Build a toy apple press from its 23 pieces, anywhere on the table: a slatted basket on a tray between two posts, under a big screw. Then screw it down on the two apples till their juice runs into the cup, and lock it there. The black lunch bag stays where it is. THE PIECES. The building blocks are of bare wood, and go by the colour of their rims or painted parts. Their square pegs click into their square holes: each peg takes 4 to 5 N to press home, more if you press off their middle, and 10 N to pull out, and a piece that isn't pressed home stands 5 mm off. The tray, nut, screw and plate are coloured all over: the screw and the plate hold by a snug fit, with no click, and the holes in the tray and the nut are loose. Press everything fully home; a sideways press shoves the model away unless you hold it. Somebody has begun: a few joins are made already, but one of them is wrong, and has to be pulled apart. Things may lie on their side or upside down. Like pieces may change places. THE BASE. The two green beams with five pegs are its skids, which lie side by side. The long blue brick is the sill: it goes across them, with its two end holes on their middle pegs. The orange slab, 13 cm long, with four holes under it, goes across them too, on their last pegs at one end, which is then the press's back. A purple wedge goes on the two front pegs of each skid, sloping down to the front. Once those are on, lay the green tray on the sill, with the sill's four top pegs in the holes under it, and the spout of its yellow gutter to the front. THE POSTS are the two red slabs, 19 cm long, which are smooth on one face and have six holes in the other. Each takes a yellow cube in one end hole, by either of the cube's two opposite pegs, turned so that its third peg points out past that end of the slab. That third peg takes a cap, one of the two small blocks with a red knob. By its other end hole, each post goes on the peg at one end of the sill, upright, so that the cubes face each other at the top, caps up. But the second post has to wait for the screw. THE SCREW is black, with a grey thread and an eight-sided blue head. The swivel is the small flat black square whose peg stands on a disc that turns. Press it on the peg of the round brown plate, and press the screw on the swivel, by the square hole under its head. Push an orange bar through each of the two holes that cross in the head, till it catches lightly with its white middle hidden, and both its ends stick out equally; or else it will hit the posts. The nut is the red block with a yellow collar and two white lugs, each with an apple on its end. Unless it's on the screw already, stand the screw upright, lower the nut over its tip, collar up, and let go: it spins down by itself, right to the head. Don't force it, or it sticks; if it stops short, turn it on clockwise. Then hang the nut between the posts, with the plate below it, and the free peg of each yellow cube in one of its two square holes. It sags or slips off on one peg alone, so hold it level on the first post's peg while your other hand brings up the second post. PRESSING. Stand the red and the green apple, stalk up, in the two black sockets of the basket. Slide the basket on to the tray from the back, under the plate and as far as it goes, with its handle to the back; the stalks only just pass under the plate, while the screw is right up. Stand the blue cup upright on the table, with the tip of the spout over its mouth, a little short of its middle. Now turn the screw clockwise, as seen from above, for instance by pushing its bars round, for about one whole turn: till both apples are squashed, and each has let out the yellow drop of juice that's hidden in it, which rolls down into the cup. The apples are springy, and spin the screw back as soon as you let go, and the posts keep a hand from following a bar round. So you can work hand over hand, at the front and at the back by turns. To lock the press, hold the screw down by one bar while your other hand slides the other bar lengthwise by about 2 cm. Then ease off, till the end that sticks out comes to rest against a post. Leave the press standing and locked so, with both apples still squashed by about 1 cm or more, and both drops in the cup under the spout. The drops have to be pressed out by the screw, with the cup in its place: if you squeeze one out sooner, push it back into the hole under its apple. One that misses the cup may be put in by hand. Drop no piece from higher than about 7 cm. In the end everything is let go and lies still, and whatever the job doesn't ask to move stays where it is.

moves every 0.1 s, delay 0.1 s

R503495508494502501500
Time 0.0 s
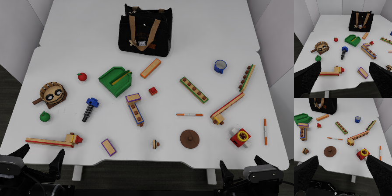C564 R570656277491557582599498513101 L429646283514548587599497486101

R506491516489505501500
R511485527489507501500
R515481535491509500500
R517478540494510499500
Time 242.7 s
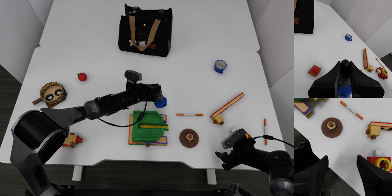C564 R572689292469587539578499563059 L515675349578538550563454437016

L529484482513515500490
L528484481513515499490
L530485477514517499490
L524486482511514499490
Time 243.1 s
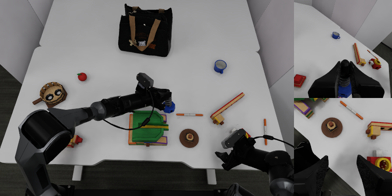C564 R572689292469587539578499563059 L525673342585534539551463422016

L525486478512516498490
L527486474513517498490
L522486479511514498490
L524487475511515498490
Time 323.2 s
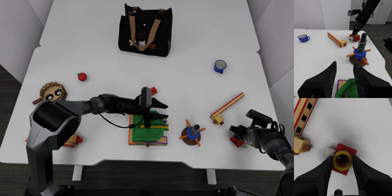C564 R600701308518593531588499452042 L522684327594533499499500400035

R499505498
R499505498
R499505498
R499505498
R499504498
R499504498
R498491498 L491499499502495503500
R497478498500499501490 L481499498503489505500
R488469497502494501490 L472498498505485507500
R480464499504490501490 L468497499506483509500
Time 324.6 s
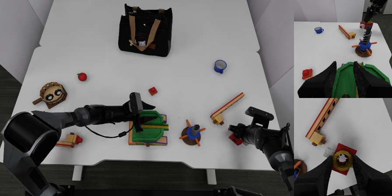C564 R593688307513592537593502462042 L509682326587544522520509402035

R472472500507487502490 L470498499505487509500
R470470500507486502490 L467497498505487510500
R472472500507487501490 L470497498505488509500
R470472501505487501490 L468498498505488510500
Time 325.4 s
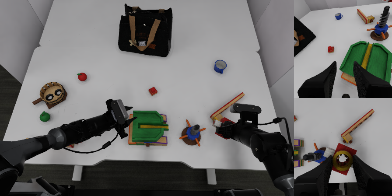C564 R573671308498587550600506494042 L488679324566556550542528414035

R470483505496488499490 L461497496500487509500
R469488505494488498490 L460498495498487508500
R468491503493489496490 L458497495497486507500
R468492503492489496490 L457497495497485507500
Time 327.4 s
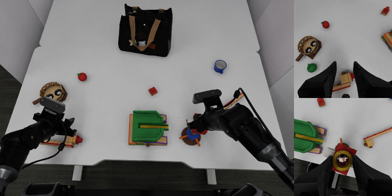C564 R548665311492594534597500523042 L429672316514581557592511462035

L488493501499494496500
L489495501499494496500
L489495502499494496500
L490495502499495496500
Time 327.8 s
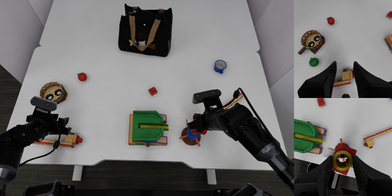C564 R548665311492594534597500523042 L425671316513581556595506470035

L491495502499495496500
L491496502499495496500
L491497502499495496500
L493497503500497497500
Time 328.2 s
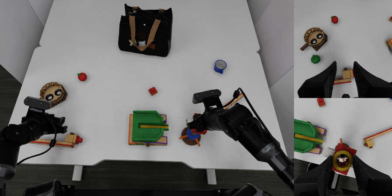C564 R548665311492594534597500523042 L422670316513582556597502476035

L496498503
L498498503
L499499503
L499499503
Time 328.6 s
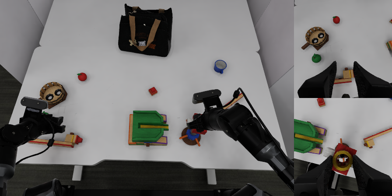C564 R548665311492594534597500523042 L421670316513581557597501477035

L499499503
L499499503
L499499503
L499499503
L499499503
L499499502
hold
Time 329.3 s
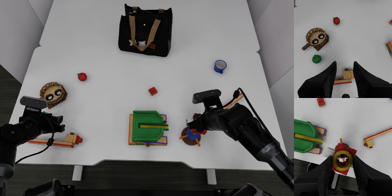C564 R548665311492594534597500523042 L421669316513581558597500477035

hold
hold
R500503501
R501505502
R501508502
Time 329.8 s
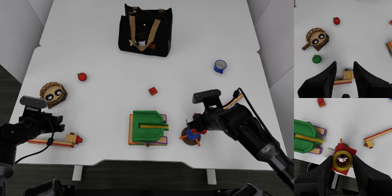C564 R548665312492594534597500523042 L421669316513581557597500477035

R501510501
R502509500
R502509500
R503509500
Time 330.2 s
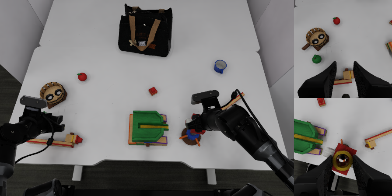C564 R548668312491594534597500524042 L421669316513581557597500477035

R503509500
R502509500
R502510500
R502508500
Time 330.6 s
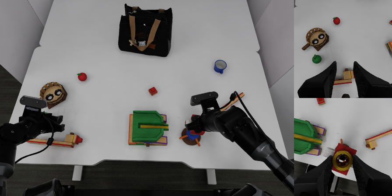C564 R548670312491594534597500524042 L421669316513581557597500477035

R502508499
R502508499
R502509499
R502509500
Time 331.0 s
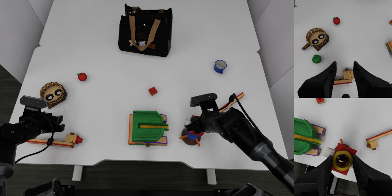C564 R548673312491594534597500524042 L421669316513581557597500477035

R502509500
R502511499
R502508499
R500500500500500500490
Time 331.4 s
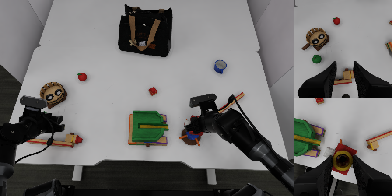C564 R548674313491593536597500524042 L421669316513581557597500477035

R500500500
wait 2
R501501497498500499490
R502500495496500499490
R503500493497500499490
R504500491
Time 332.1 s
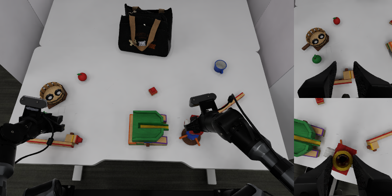C564 R548674313492593535597500524042 L421669316513581557597500477035

R503500493
R502501494
R502502495
R502504495
R502505495
R502506495
R502508496
R502510496
R500500500500500500490
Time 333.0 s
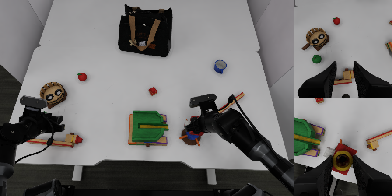C564 R548674313492593535597499524042 L421669316513581557597500477035

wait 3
R500499498498500500490
R501497497497500499490
R501495496
R501492495499500500490
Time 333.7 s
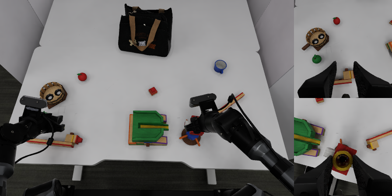C564 R548673313492594534597499524042 L421669316513581557597500477035

R501495495
R500497495
R500498497
R500499497
R500498497
R500498497
R500498498
R500498497
R500498497
R500499497
R500498498
R500498498
R500498498
R500498497
R500498497
R500499498
R500499498
R500498498
R500499498
R501499498
R501498498
R500498498
R500499497
R500499497
R500498498
R500498498
R500498498
R500498498
R500498498
R500499497
R501500497
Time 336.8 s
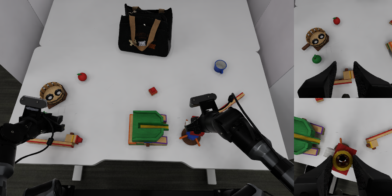C564 R548673312493594534597499524042 L421669316513581557597500477035

R501502497
R501502498
R500502499
R500503500
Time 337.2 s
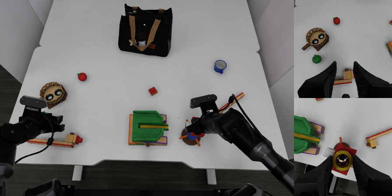C564 R549673311493594533597499524042 L421669316513581557597500477035

R500503500
R499503501
R499504500
R500505500
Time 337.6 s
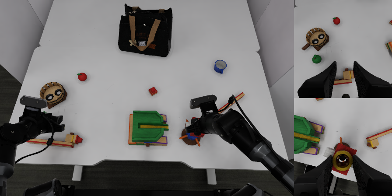C564 R548674311492594533597499524042 L421669316513581557597500477035

R500505500
R500506500
R501507500
R501507500
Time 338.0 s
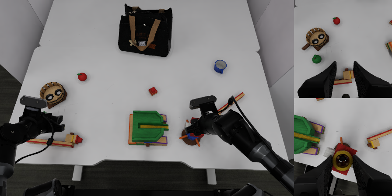C564 R548675311492594534597500525042 L421669316513581557597500477035

R501507500
R501508501
R501508501
R501508501
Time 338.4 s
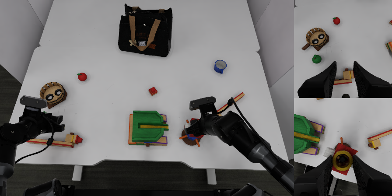C564 R548676311491594534597500525042 L421669316513581557597500477035

R501507501
R501505501
R501504502
R501504502
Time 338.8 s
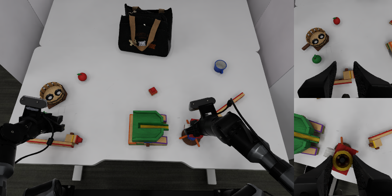C564 R548677311491594534597500525042 L421669316513581557597500477035

R501504501
R501503501
R502503501
R501503501
R501503501
R501503501
R501503502
R501503502
R501502501
R501502501
R501502501
R501502501
R501502501
R501502501
R501502501
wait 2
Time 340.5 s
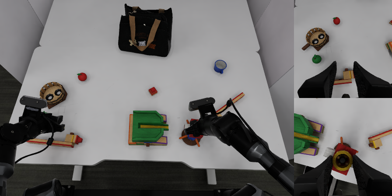C564 R548678311492594534597500525042 L421669316513581557597500477035

hold
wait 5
R500500500500500500526
R500500500500500500526
R500487500500500500521
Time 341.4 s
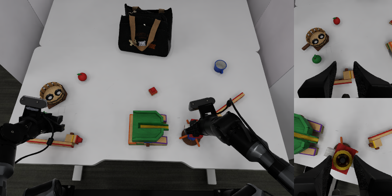C564 R548678311492594534597500525054 L421669316513581557597500477035

R501475500
R501477499
R501485498
R501493497
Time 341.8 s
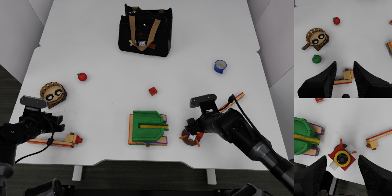C564 R548674312492594534597499524066 L421669316513581557597500477035

R500495497
R500495497
R500495497
R500495497
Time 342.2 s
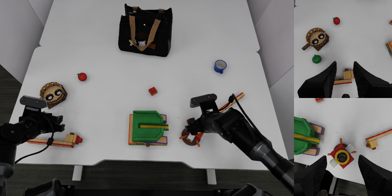C564 R549673312492594534597499524066 L421669316513581557597500477035

R500495497
R500495497
R500496498
R500498499
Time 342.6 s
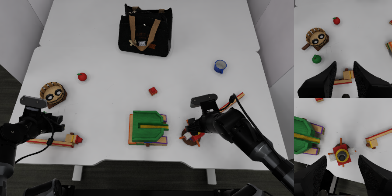C564 R549673312492594534597499524066 L421669316513581557597500477035

hold
hold
hold
R487501504500500506500
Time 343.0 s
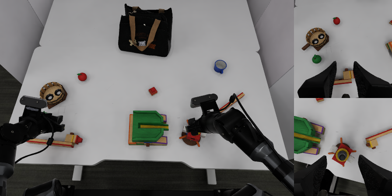C564 R549672311492594533597499524066 L421669316513581557597500477035

R474504509501499512500
R463504516503499517495
R458505523504500520495
R467505520504501516500
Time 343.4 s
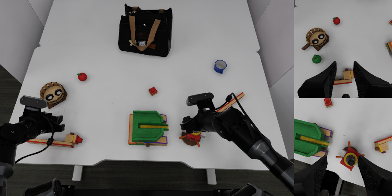C564 R541673314480592534596511525063 L421669316513581557597500477035

R470503525505503516500
R470502530507505517500
R478502525506505513500
R483501530507508513493
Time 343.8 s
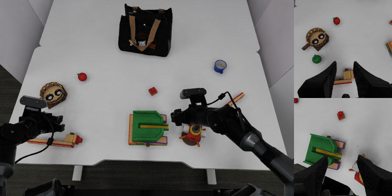C564 R531674321465585540593528524062 L421669316513581557597500477035

R486502536508511514493
R493504544510516513493
R500505547511519512500
R511508546511521508495
